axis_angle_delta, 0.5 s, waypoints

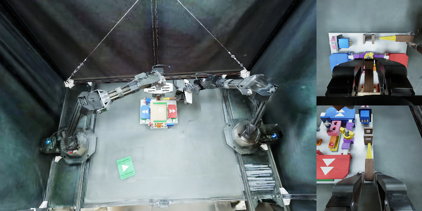R 256 -107 44, 2 70 -71, 100 -4 0, 16. L 231 -2 120, 13 0 -99, -3 -100 0, 16. Camera -269 8 1036, 44 -1 -90, -5 -100 -2

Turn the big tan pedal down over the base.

right position: 0.0 -0.1 0.0; rotation: -0.82 0.01 -0.57 0.9; gripper: 0.0
left position: 0.7 0.3 -0.2; rotation: -0.64 -0.54 0.54 1.3; gripper: 0.0
